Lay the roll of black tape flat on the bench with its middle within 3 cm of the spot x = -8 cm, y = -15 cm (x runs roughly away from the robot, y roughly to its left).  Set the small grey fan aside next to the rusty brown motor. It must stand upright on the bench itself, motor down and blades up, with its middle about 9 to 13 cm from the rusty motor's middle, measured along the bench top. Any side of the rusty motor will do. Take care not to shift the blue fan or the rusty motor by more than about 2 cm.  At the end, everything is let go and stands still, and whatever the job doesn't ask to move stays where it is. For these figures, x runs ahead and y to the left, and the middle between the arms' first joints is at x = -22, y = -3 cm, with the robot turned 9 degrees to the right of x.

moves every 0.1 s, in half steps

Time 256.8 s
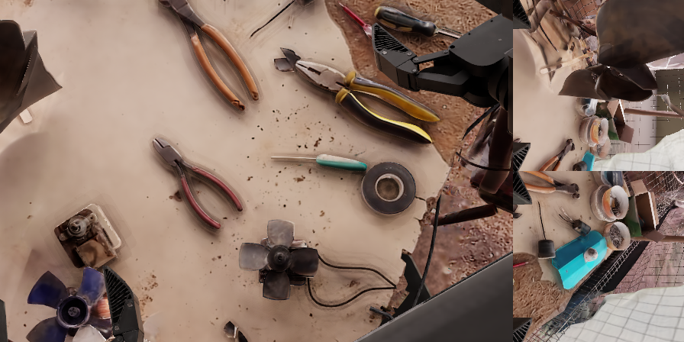C579 R540656330457556571586500552108e616643230 L444660261475527593597504525108e489607128

R494512476500490500500
R488524451500482500500
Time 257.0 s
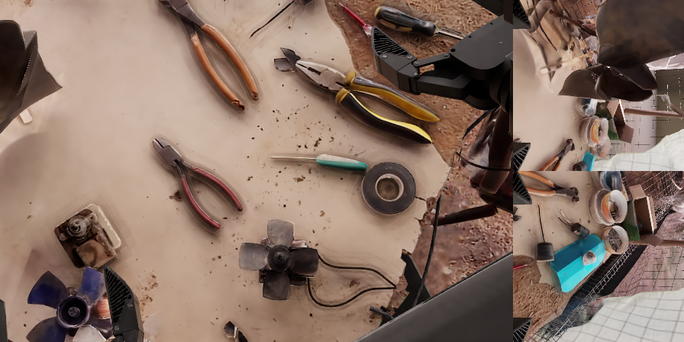C579 R539656330455555571585500553108e618642229 L444660261475527593597504525108e489607128

R482548412497470497494
R474560388497460497494
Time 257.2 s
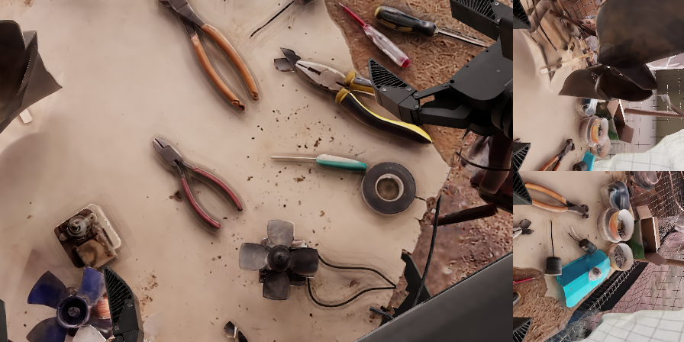C579 R536660321446553565577499564106e629631223 L444660261475527593597504525108e489607128

R474568375495456496491e597374474
R477574372493458495493e576388496
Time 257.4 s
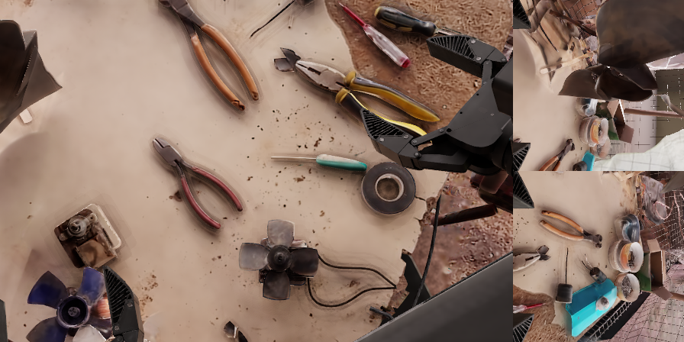C579 R533665309437554556566499575101e638619221 L444660261475527593597504525108e489607128

R479572375493458495492
R478570376493458495494
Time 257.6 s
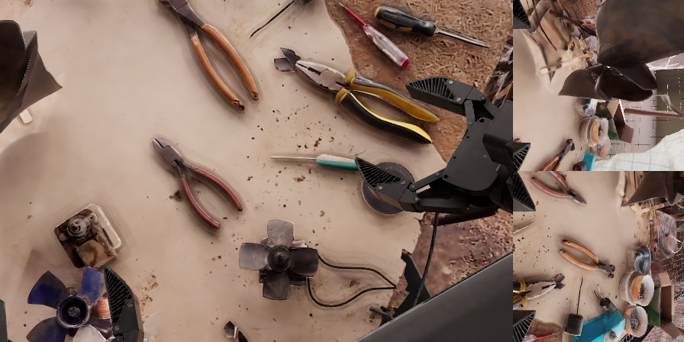C579 R530672297430555545554498584097e643611222 L444660261475527593597504525108e489607128

R478566381495458496493
R478564381494458498495
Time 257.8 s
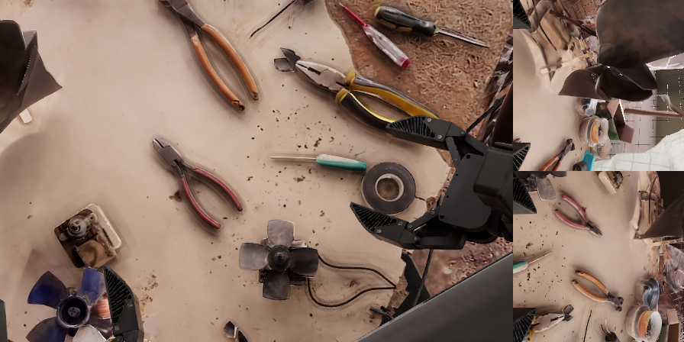C579 R528678286424556534540499592094e646607225 L444660261475527593597504525108e489607128

R478562383496460499493
R477560385497460497494
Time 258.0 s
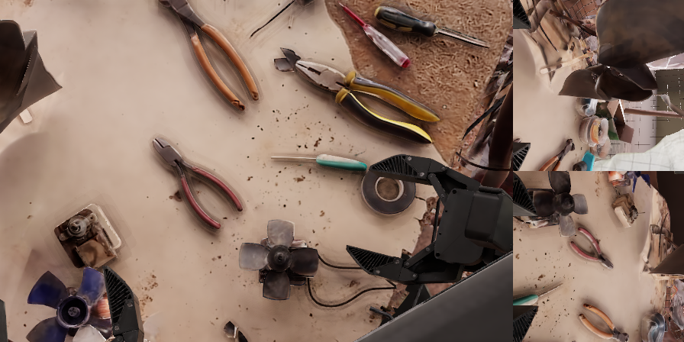C579 R525684274421557522527499596090e647606229 L444660261475527593597504525108e489607128

R478550398496464499493
R480540416498468499495
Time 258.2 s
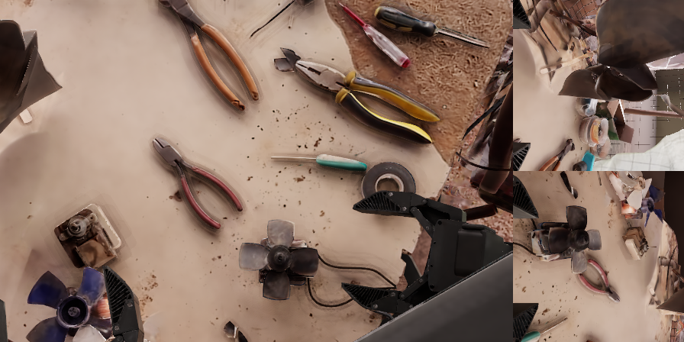C579 R524687266419557514517500599087e647607232 L444660261475527593597504525108e489607128

R486530441500478500500
R489520460500484500500
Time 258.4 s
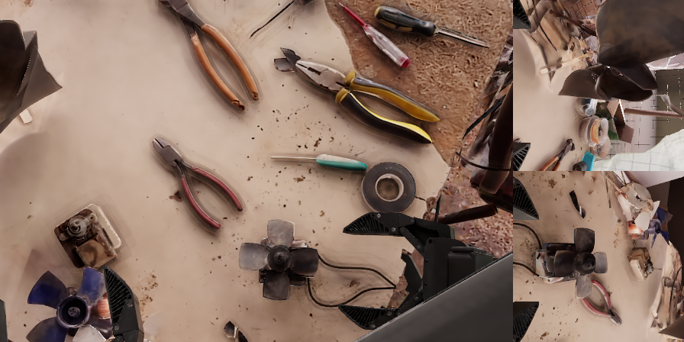C579 R522691259418557506507500600085e646609233 L444660261475527593597504525108e489607128

R494510481500492500500
R498504495
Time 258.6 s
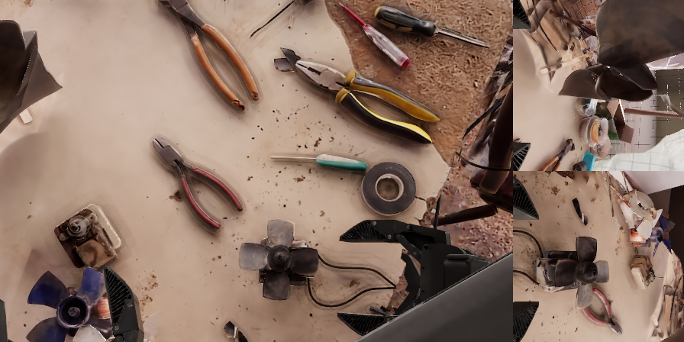C579 R521692257418557504505500600085e646610234 L444660261475527593597504525108e489607128

hold
hold
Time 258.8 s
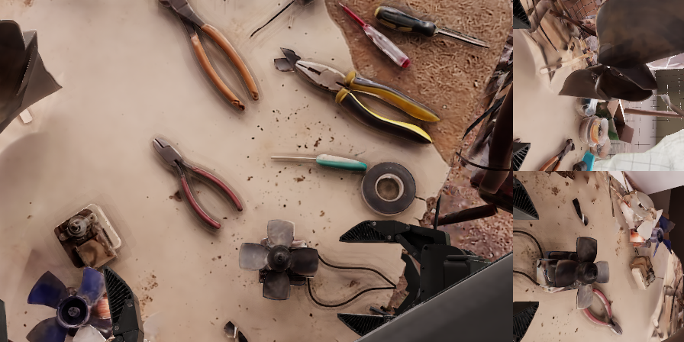C579 R521692257418557504505500600085e646610234 L444660261475527593597504525108e489607128

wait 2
R474510512
R448518525
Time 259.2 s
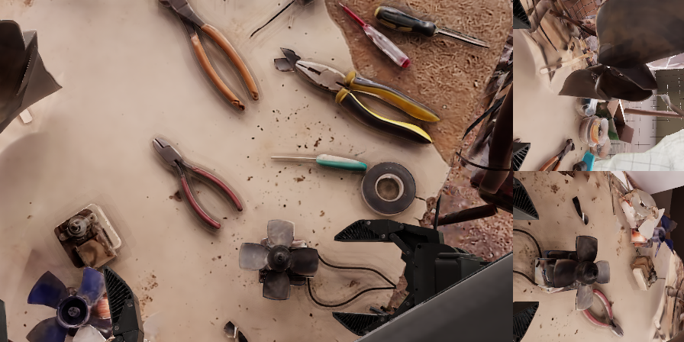C579 R519694258419558504505500600085e644614233 L444660261475527593597504525108e489607128

R450512526
R458514516
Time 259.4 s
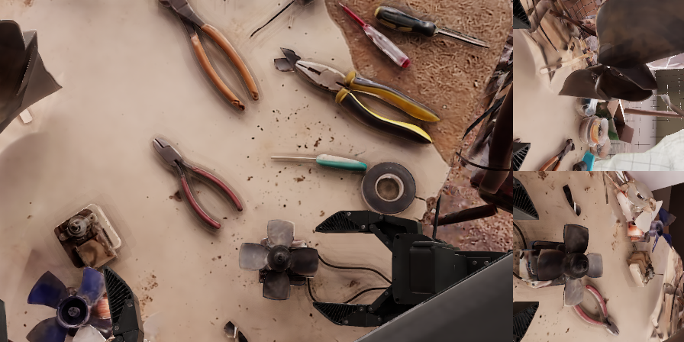C579 R514695260418557504505500600085e641620233 L444660261475527593597504525108e489607128

R461524507
R463524503
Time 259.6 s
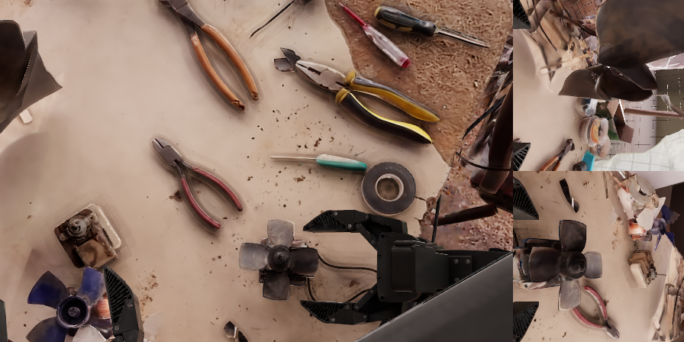C579 R510698261418557504505500600085e637624232 L444660261475527593597504525108e489607128

R465520502
R476514502
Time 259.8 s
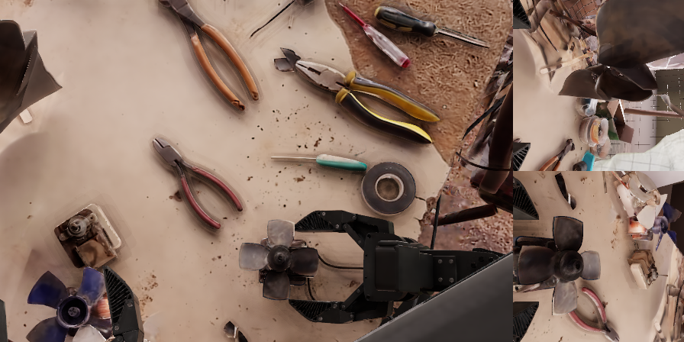C579 R508699261418557504505500600085e635627232 L444660261475527593597504525108e489607128

R484508503
R493504502500500500460
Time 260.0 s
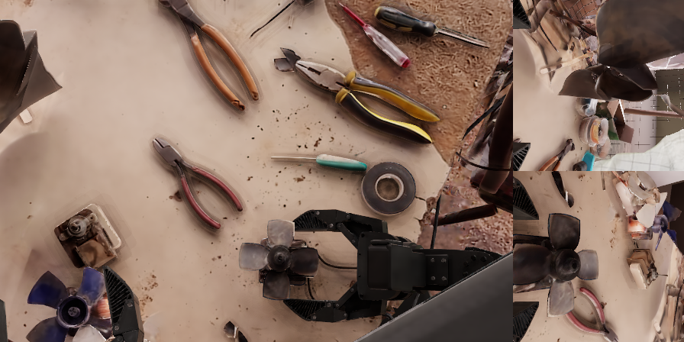C579 R506700261418557504505500600082e634629231 L444660261475527593597504525108e489607128

R498502499498500499460
R501502498498500499460
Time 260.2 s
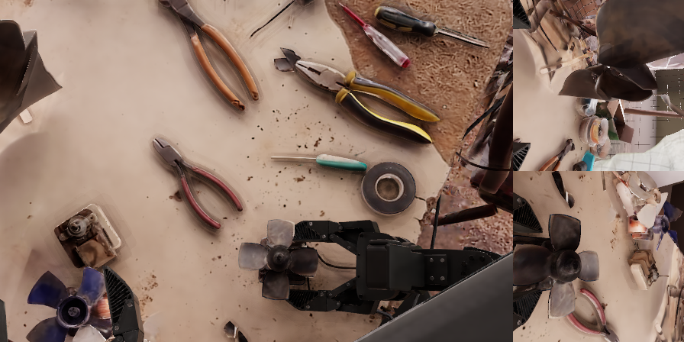C579 R506701261418557504505500600059e634629231 L444660261475527593597504525108e489607128

R500500500500500500475
R499498502500500500479
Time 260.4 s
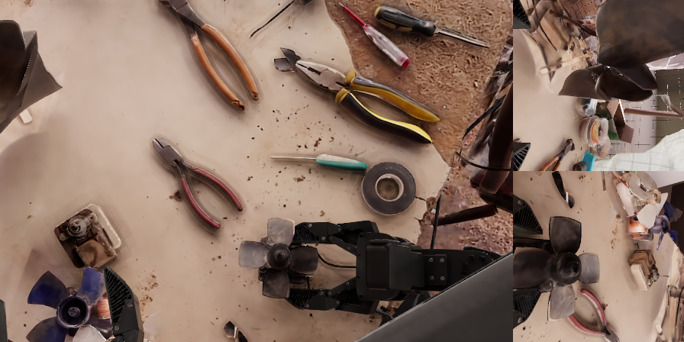C579 R506701261418557504505500600057e634629231 L444660261475527593597504525108e489607128

R499500502500500500479
R499500502500500500479
R499476502
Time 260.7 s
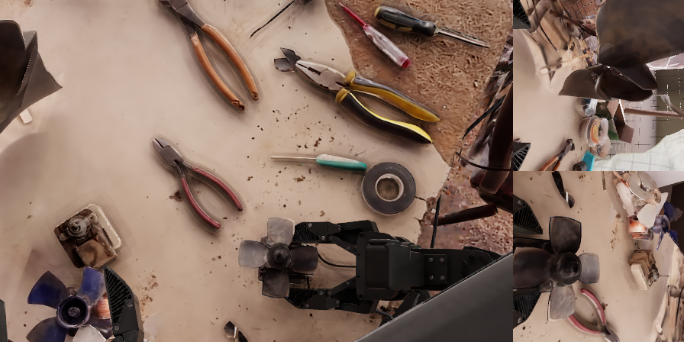C579 R506700261419558504505500600057e634629232 L444660261475527593597504525108e489607128

R500456500
R488434504
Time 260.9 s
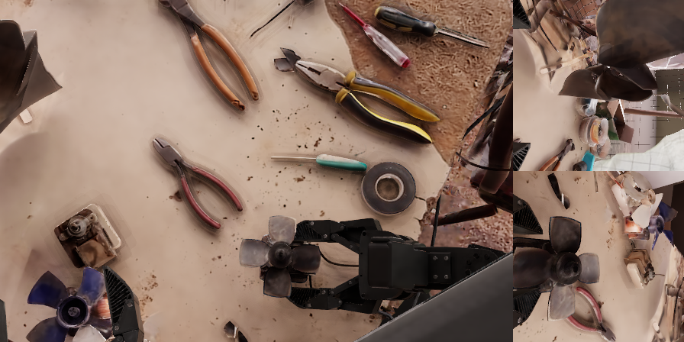C579 R506698261419558504505500600057e635628232 L444660261475527593597504525108e489607128

R482430508
R485450507
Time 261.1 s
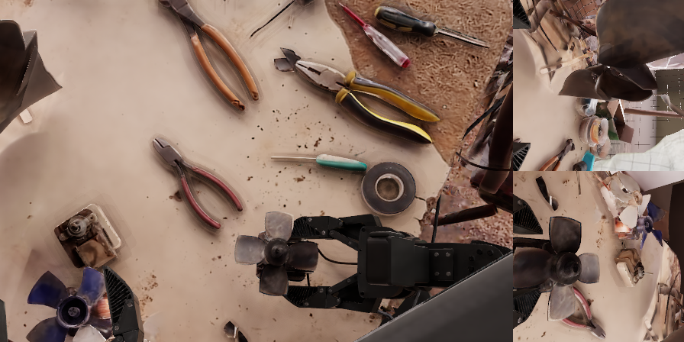C579 R505691262419558504505501600057e635628232 L444660261475527593597504525108e489607128

R492476504
R498494499
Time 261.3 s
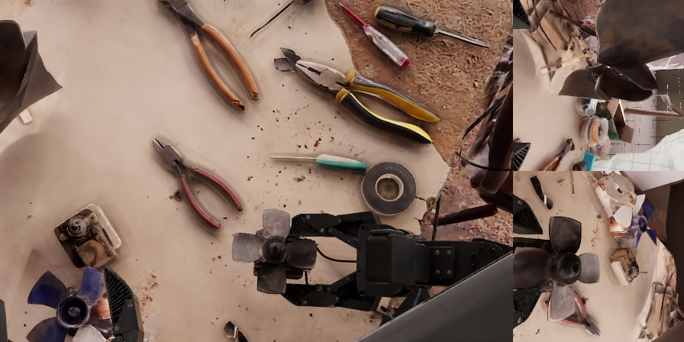C579 R504689262419558504505500600057e635628232 L444660261475527593597504525108e489607128

R498494499
R496494499
R496494499
R498496499
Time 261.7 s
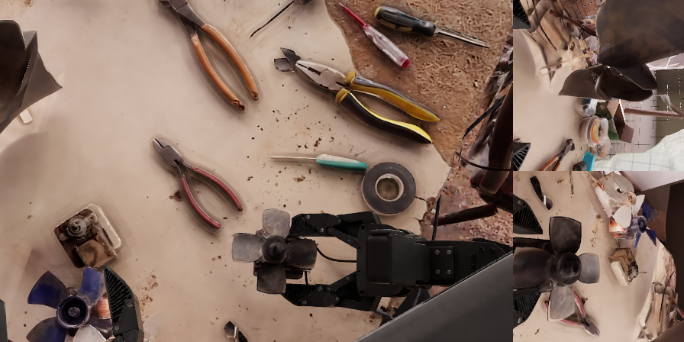C579 R504689262419558504505500600057e635628232 L444660261475527593597504525108e489607128

hold
hold
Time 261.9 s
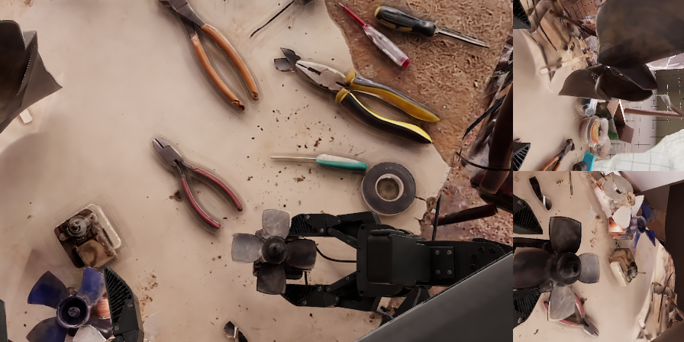C579 R504689262418558504505500600057e635627232 L444660261475527593597504525108e489607128

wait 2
R475498514500502500490
R451498529500506500490
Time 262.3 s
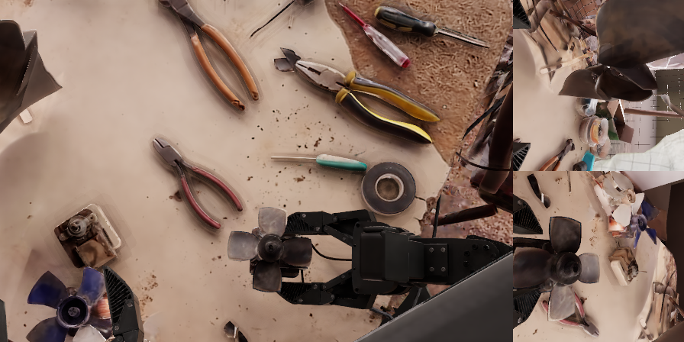C579 R502689264419558504506501600057e632631233 L444660261475527593597504525108e489607128

R415492549501510503490
R396494561501512503490
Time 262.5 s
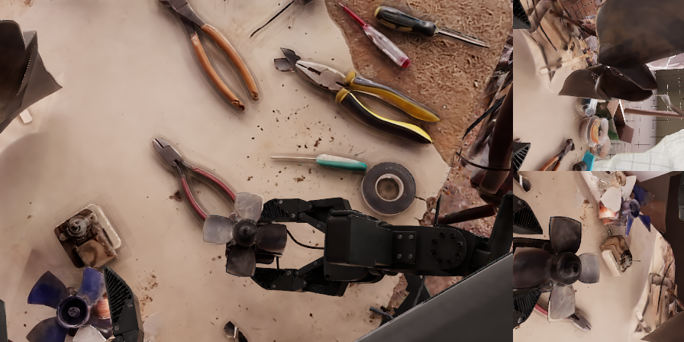C579 R493690269419559507510501600057e623638233 L444660261475527593597504525108e489607128

R383488567503514503490
R383490567503514503490
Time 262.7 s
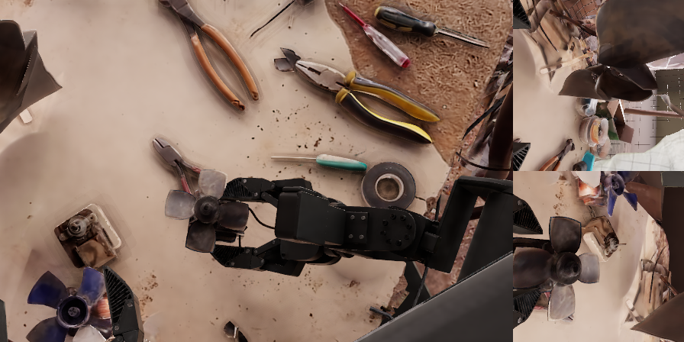C579 R482689275420558512515500599057e611646235 L444660261475527593597504525108e489607128

R381490567501514503490
R385490568502514501490
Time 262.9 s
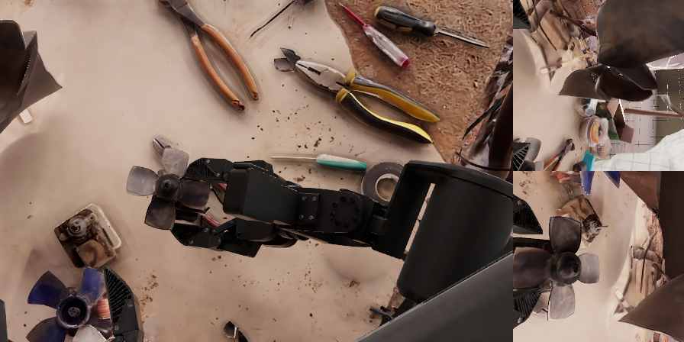C579 R471689282420558516520500598057e598652238 L444660261475527593597504525108e489607128

R383488567501514503490
R386490566501514503490e381514556
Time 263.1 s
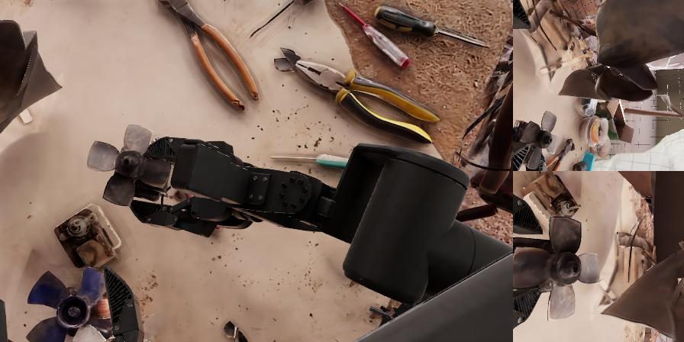C579 R460689288421558520525501597057e586654242 L444660261475527593597504525108e489607128

R399500558502512501490e400504557
R411504554503510499490
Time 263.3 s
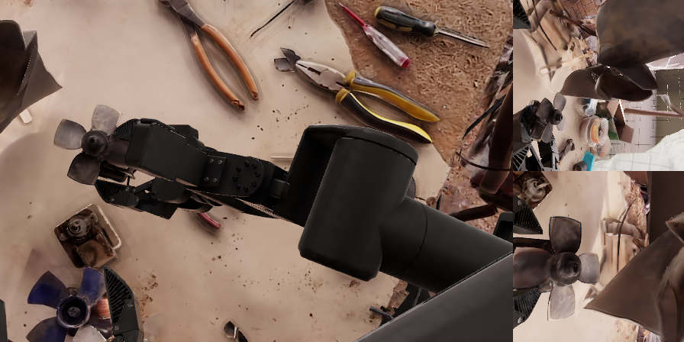C579 R451689294422558524529500596057e577655247 L444660261475527593597504525108e489607128

R443524532
R472540513e489496530
